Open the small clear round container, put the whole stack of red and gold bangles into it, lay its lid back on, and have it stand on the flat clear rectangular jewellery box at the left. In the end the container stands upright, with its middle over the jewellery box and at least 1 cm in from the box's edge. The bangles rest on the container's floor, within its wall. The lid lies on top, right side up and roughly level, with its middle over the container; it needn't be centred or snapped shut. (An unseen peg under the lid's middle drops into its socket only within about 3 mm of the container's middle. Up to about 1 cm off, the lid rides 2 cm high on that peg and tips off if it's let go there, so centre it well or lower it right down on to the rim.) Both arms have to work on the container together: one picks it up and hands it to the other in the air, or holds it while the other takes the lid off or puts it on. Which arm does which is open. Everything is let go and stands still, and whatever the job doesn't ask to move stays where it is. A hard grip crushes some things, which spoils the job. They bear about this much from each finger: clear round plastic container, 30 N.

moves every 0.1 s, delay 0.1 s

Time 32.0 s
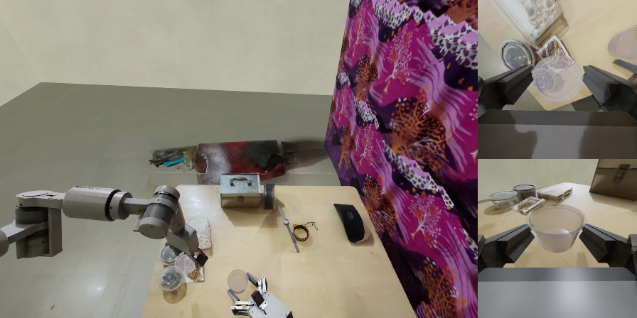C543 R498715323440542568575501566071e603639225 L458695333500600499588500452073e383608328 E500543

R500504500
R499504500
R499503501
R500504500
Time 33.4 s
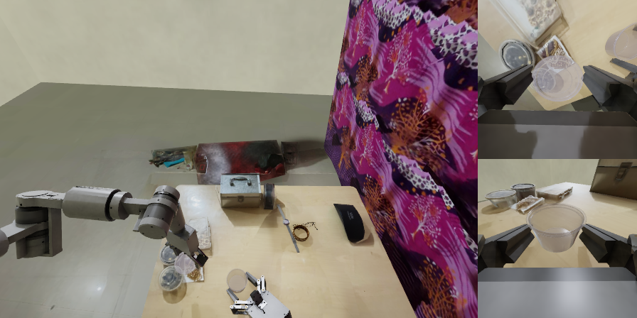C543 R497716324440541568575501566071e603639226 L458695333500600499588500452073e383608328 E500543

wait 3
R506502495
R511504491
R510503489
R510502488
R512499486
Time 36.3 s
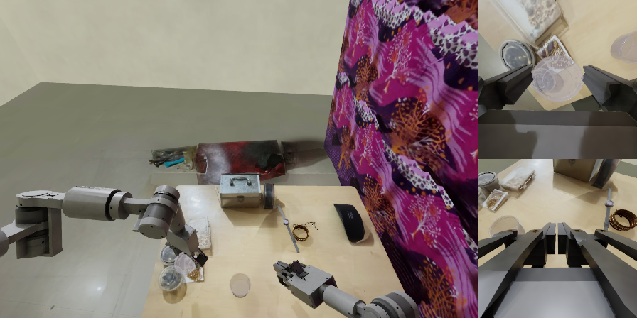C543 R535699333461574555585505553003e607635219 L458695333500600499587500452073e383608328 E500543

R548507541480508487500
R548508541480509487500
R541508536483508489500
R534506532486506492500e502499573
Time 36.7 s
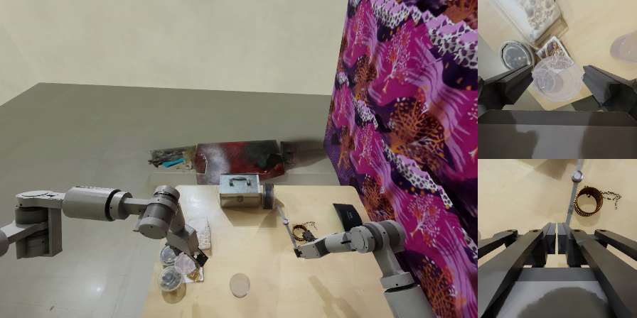C543 R555703349483593533591502541003e598643251 L458695333500600499588500452073e383608328 E500543

R526507527493503496500e515499549
R523507525
R516506516
R512505510
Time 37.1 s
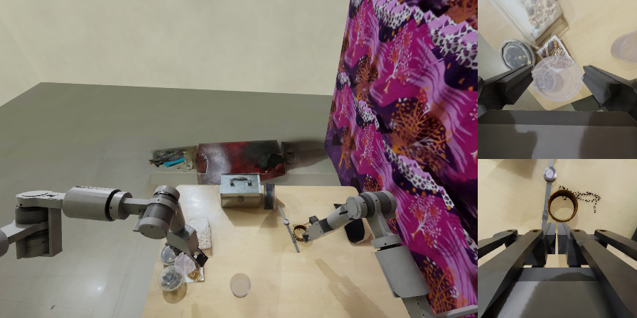C543 R566706359489596525593501537003e601642269 L458695333500600499588500452073e383608328 E500543

R506503505
R501501501
hold
hold
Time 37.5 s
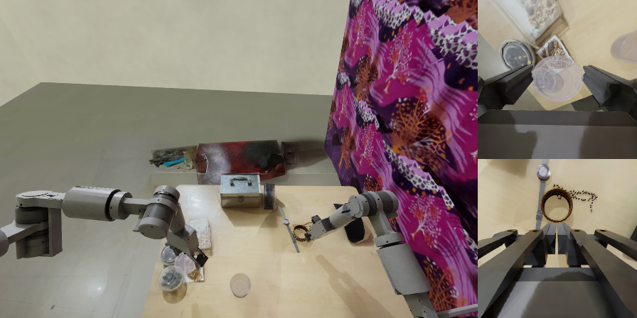C543 R568708361489596525593501536003e602642271 L458695333500600499588500452073e383608328 E500543

R496503511
R491506521
R489508523
R489510521
R493513513
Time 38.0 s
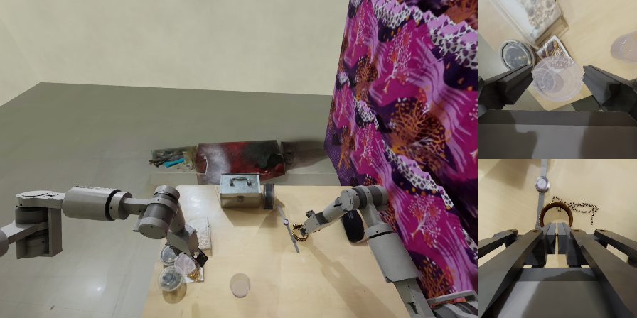C543 R565711369489596525593501536003e600641277 L458695333500600499588500452073e383608328 E500543

R497515506500499500500
R499516500
R500515498
R501509498
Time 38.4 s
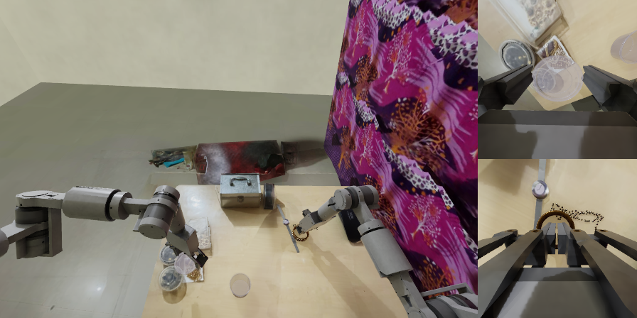C543 R564716372490596525593500537003e599640279 L458695333500600499588500452073e383608328 E500543

R500503499
hold
hold
R500500500500500500530
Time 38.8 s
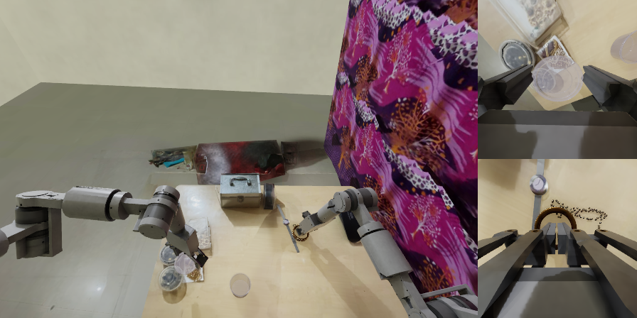C543 R564717372490596525593500537003e599640279 L458695333500600499588500452073e383608328 E500543

R500500500500500500530
R500501500500500500523
R500500500500500500513
R500500500500500500513
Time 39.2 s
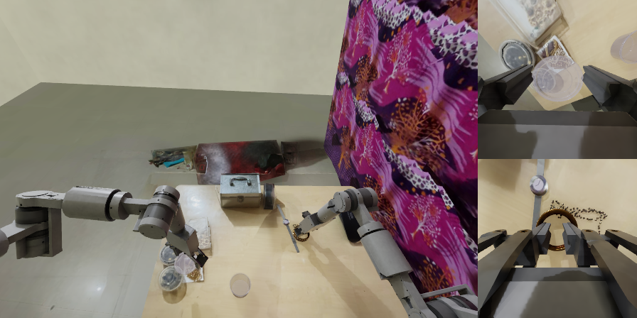C543 R564717372489596525593500537019e599640279 L458695333500600499588500452073e383608328 E500543

R500501500500500500513
R500501500500500500513
R500500500500500500513
R501500500500500500513
R500501500500500500513
R501488502500501500513
R502475504500501500513
R497468497500500500513
R491464490500499501513
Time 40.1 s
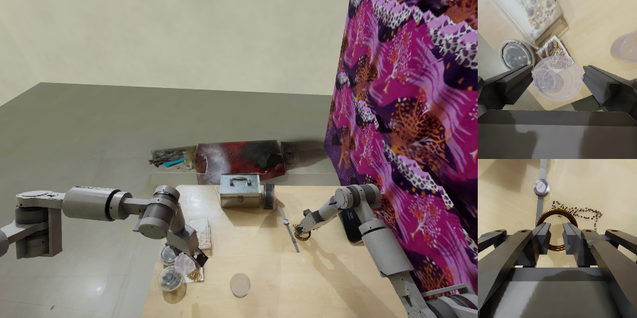C543 R564711371490596524593501537019e599640278 L458695333500600499588500452073e383608328 E500543

R480475473503495502513
R470486459506492504513
R466491452506492504513
R467493451506493503513
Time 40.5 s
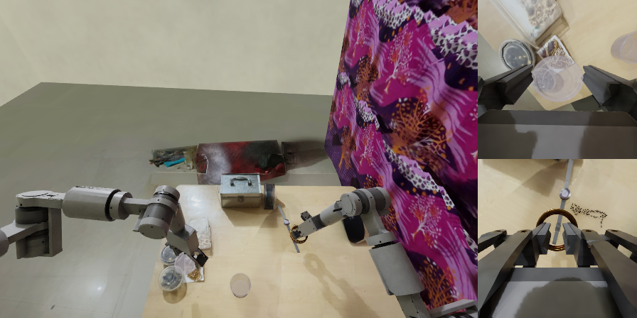C543 R555700359484594530590502544019e598642268 L458695333500600499588500452073e383608328 E500543

R466494451505493503513e511504456
R465494451505493504513e515502460
R463493451506492504513
R466493452506492504513
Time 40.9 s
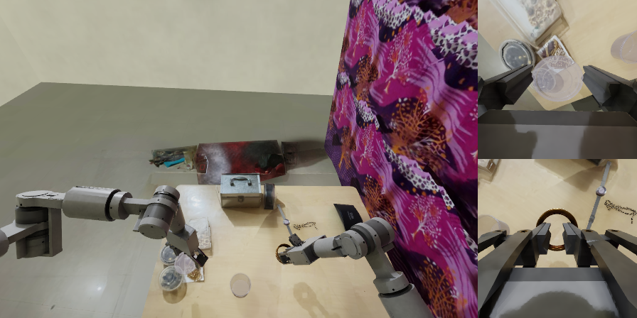C543 R539697339475590536584502554019e601643249 L458695333500600499588499452073e383608328 E500543

R466493452506492504513
R467495453505492503513e514495469
R470498459504494502513e511496479
R474501463503496502513
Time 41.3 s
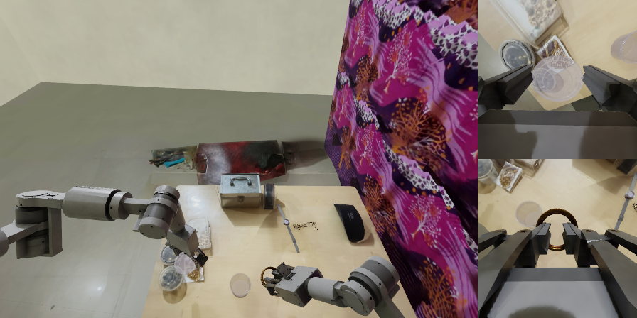C543 R524694318466585539578502563019e604641232 L458695333500600499588499452073e383608328 E500543

R479504470501498501513
R483507474499500500513
R487505483500500500513e500500498
R491503489500500500513e504503506
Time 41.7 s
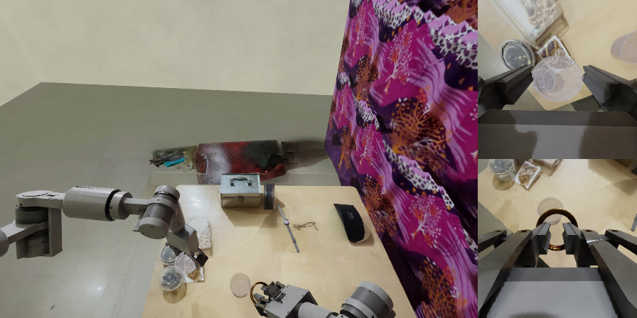C543 R515695307464584540576502565019e604639225 L458695333500600499588499452073e383608328 E500543

R497502495500500500513
R500500499500500500513
R500500500500500500513
R500501500500500500513
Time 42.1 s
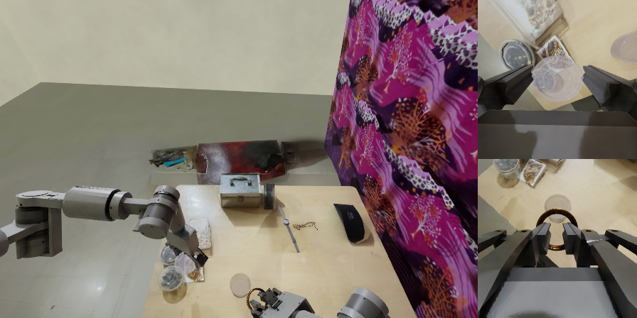C543 R513695304464584540576502565019e604640227 L458695333500600499588499452073e383608328 E500543

R500501500500500500513
R493501510500500500513
R487502518500500500513
R482503523501500500513
R480503525501499500513e486508536
R480503523500499500513e490508540
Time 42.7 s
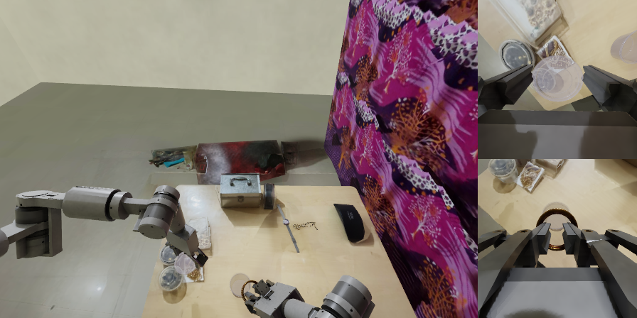C543 R508697311464584540576502565019e600641233 L458695333500600499588499452073e383608328 E500543

R481503522500500500513
R487507516500500500513
R492512510500500501513e502503519
R497514505501500500513e508504518
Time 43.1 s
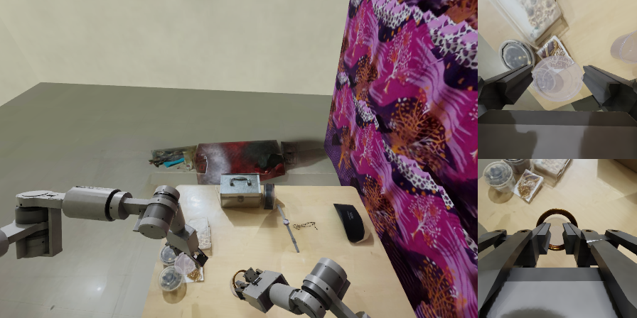C543 R501699319464584540576502565019e596643245 L458695333500600499588499452073e383608328 E500543

R500514503501499499513
R502513500500500499513
R503512496499500499513
R502507496498500499513e504502511
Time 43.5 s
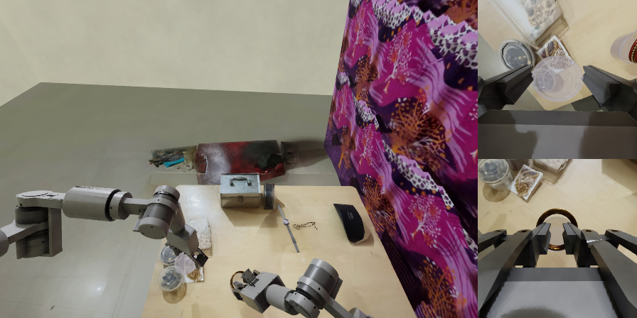C543 R501704320464584540576501565019e597644249 L458695333500600499588499452073e383608328 E500543

R501504498498500498513e502502516
R500504501496499496513
R500506501494500495513
R500508502493501494513
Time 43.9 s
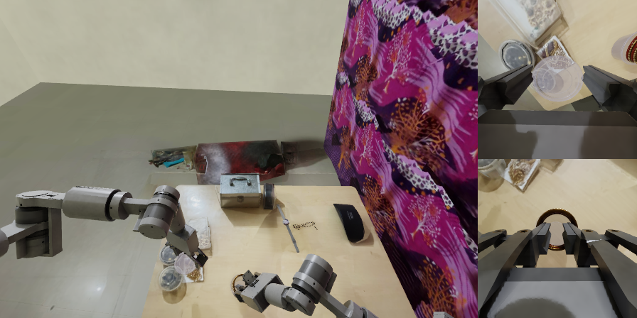C543 R502708319468588535576501565019e596644255 L458695333500600499588499452073e383608328 E500543

R499509501493500494513e485498527
R499508502494500494513e488497530
R499509503494500494513
R498508502495500496513
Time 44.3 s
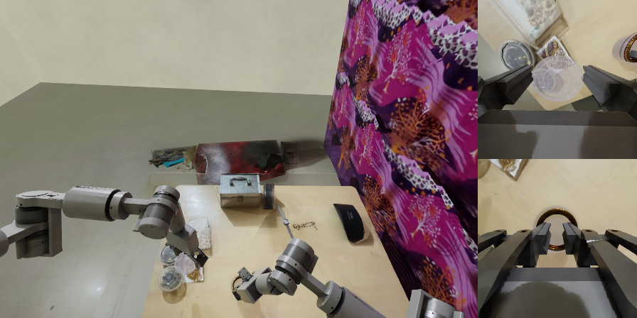C543 R502712319477594526576501565019e590642264 L458695333500600499588499452073e383608328 E500543

R497506501497500498513
R498507501498500499513e499498517
R497508501498500499513e502498519
R497508502499499499513
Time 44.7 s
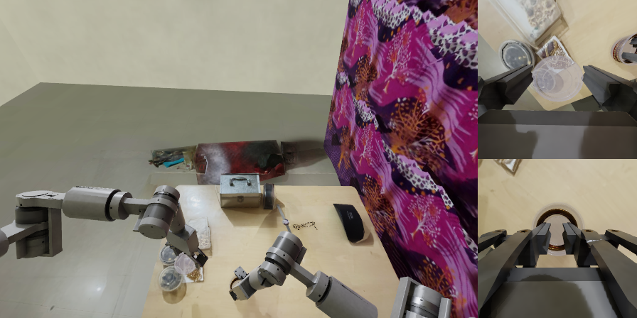C543 R500714319479596521576502565019e586641269 L458695333500600499588499452073e383608328 E500543

R499507502499500499513
R500504500499500500513
R499501500500500500513
R500501500500500500513
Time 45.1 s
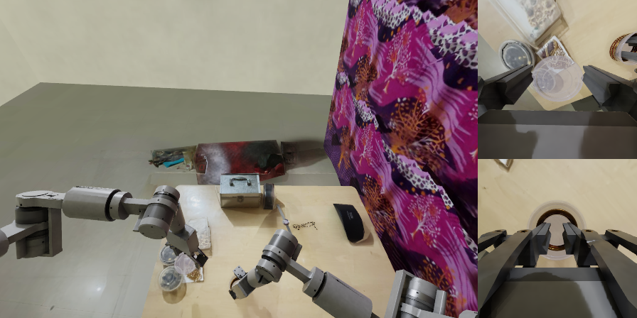C543 R500717320481596520576502565019e585640272 L458695333500600499588499452073e383608328 E500543

R500501500500500500513e502500505
R500501500500500500513
R500500501500500500513
R501501500500500500513
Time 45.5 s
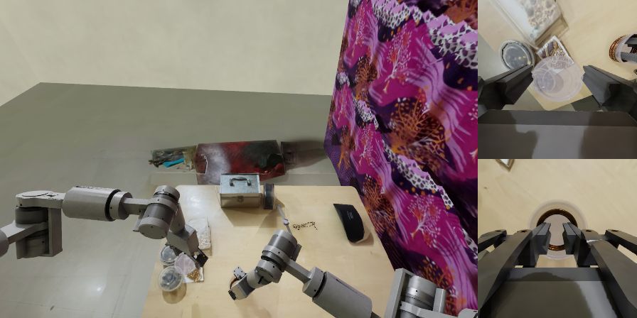C543 R499717319480596520576502565019e586640273 L458695333500600499588499452073e383608328 E500543

R501501500500500500513
R500500500500500500513
R500500500500500500513
R500501500500500500493
R500501500500500500493
R500500500500500500494
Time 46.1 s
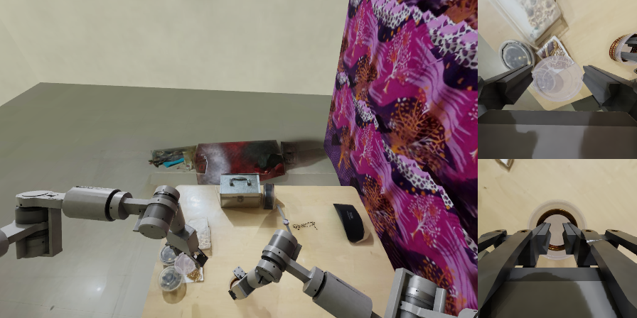C543 R499717319480596520576502565018e586640273 L458695333500600499588499452073e383608328 E500543

hold
hold
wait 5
R500492500
R500484500
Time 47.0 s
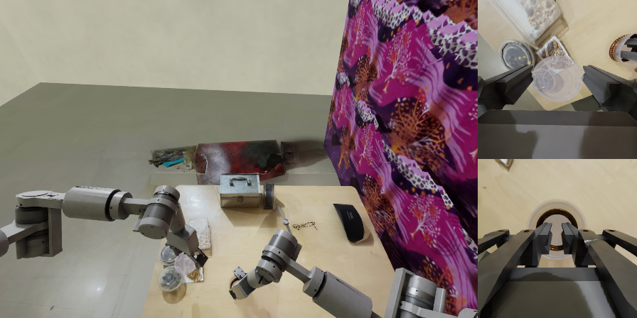C543 R500716319481596520576502565015e586640273 L458695333500600499588499452073e383608328 E500543

R498482499
R497483498
R498476499e500497515
R500470500e501496520
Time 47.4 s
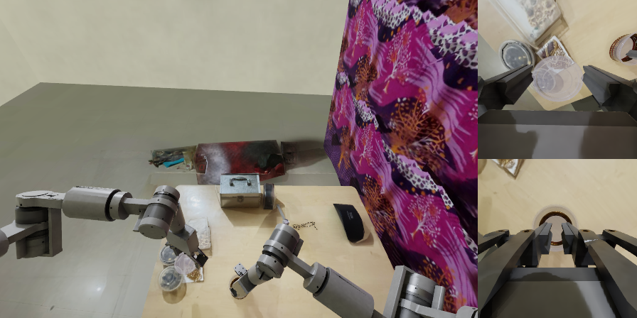C543 R500709319481596520576502565015e586640275 L458695333500600499588499452073e384608328 E500543

R514471508501502501500 L511501498
R527473513503505501500 L522502495
R542485520505509502500 L536502492
R551496526506512504500 L545502490
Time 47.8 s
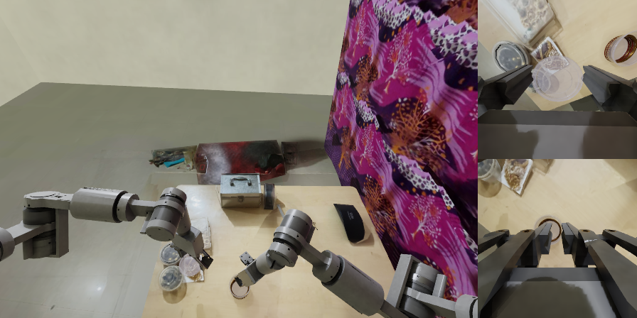C543 R506695324480595524579501561015e591640280 L464696331500600499587500451073e390608327 E500543

R554501527507512503500 L550502488
R554501526507512503500 L550502488
R548501522505511503500 L549502489e549501487
R542501519505509502500 L548502489e549499485
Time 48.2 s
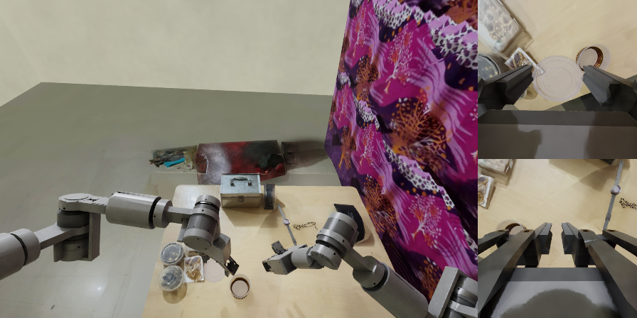C543 R529695335480591537589501545015e610642275 L485697327500600500587500451073e410608325 E500543

R533501515504507502500 L541502489
R526501511503505501500 L535502491
R517501508502503501500 L523508494
R510501504501502501500 L512513497
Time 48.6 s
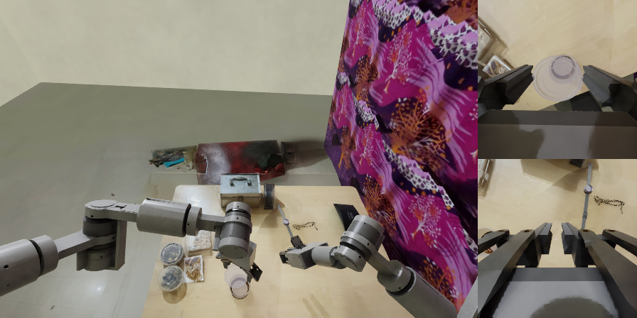C543 R542695341482588543593501537015e621642271 L501698323500600500587500452073e426607320 E500543

R505500502 L506516498
L502517499e505499499
L500510499e502497502
L499502500
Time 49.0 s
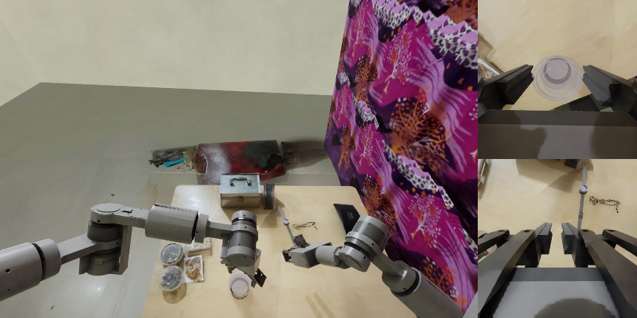C543 R544695342482588544594501535015e623642271 L503705322500600499587499451073e429607318 E500543

hold
hold
hold
L499503499500500500506
L498506498
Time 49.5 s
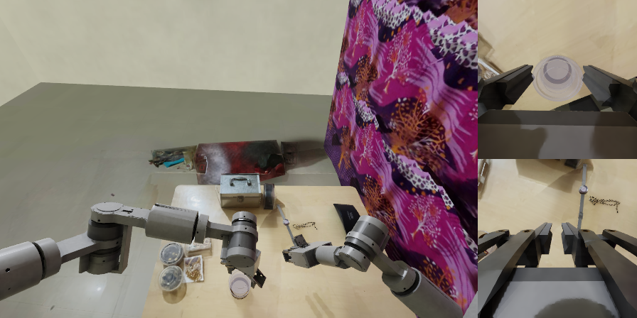C543 R544695342482588544594501535015e623642271 L503705322500600499587500451073e429607318 E500543

L499508499
L500509500
L500509500e503497501
L500510500e503496502
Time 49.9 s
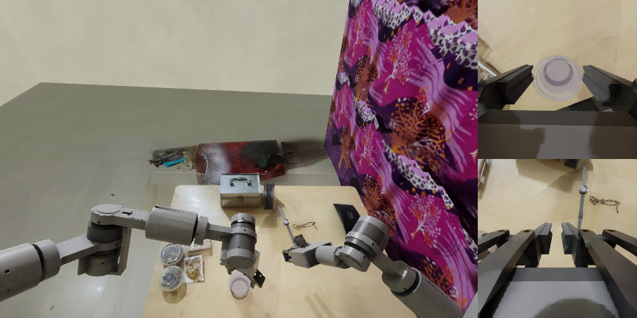C543 R544695342482588544594501535015e623642271 L503708322500600499587499451073e429608318 E500543

L500505500
hold
hold
hold
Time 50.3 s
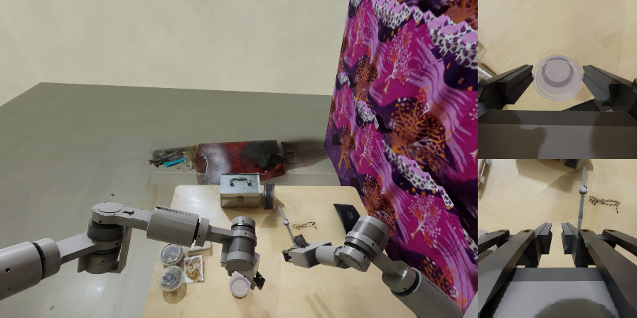C543 R544695342482588544594501535015e623642271 L503710322500600499587499451073e429607318 E500543

L500502500
L500503500
L500504500
L500504500
L500503500e503495503
L500504500e503494504
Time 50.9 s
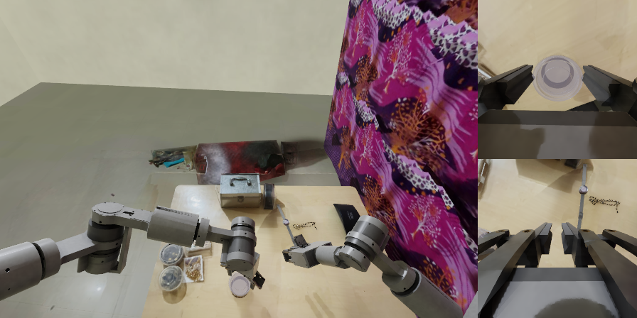C543 R544695342482588544594501535015e623642271 L503711322500600499587499451073e429607318 E500543

L500504500
L500503500
L500502501
L500503500
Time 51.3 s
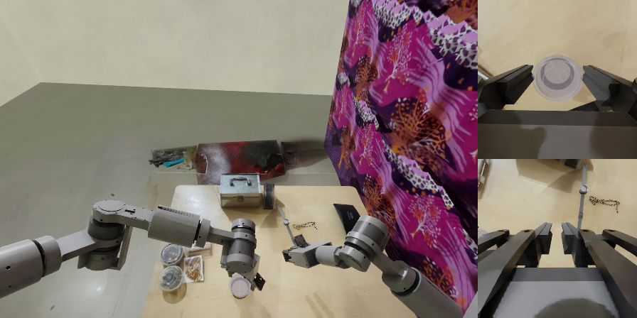C543 R544695342482588544594501535015e623642271 L503712322501600499587499451073e430606319 E500543

L500503500
L500503500e503496502
L500503500e503495503
L500503501
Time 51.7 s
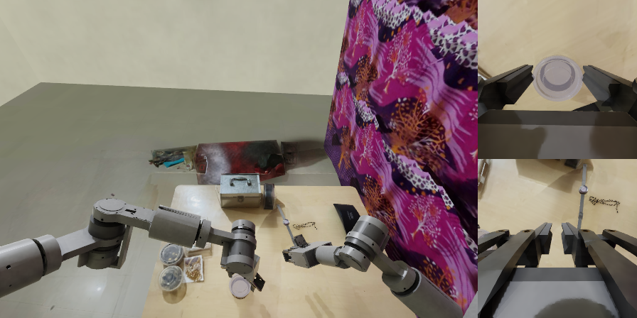C543 R544695342482588544594501535015e623642271 L503713322501600499587499451073e430605319 E500543

L500503500
L500503500
hold
hold
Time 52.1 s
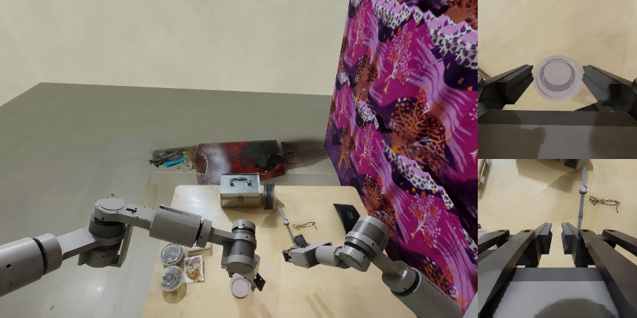C543 R544695342482588544594501535015e623642271 L503714322501600499587499451073e431605319 E500543

L500500500
hold
hold
hold
L500501500500500500514
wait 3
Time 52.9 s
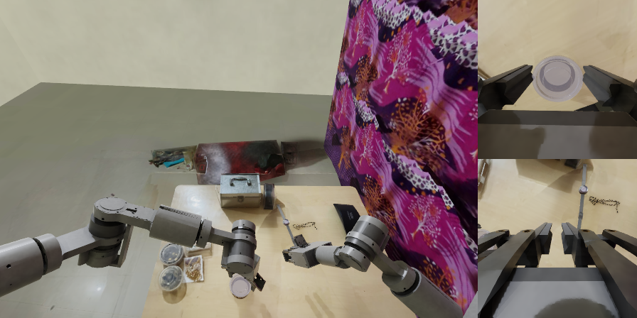C543 R544695342482588544594501535015e623642271 L503714322501600499587499451073e431604319 E500543

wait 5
L500493502
L501487502
L499481500
L497475497
L495484494506501496500
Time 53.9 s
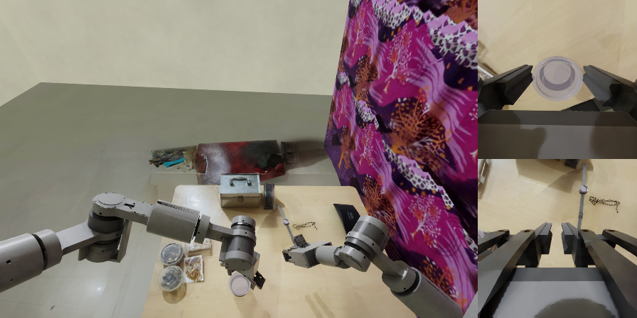C543 R544695342482588544594501535015e623642271 L503708322500600499587500451073e429603321 E500543

L493494492512502492500
L490498490517504489500
L490498490521504487500
L489499487521504486500
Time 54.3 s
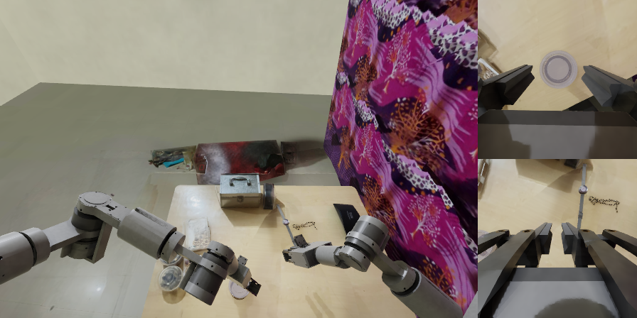C543 R544695342482588544594501535015e623642271 L500703319514597520586498449074e417608323 E500543

L489500486521504485500
L489500485522505485500
L488500485522505486500
L489499485522504486500
